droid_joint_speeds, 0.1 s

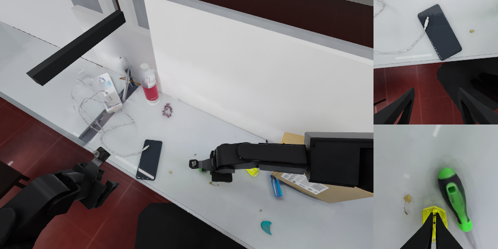R joints -37 29 94 -91 -35 10 65, 369 -93 24, 0 0 -100, 100 -6 0, 4. L joints -29 -31 3 120 27 -22 -63, 321 255 145, 35 -24 -90, -57 -82 -1, 61. Torso joints 30. Base. Camera 217 26 655, 49 -1 -87, -1 -100 1

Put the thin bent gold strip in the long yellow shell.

[0.01, -0.01, 0.00, 0.04, 0.01, 0.00, -0.01, 1.00, 0.00, 0.00, 0.00, 0.00, 0.00, 0.00, 0.00, 0.40, 0.000, 0.000, 0.000, 0.00]
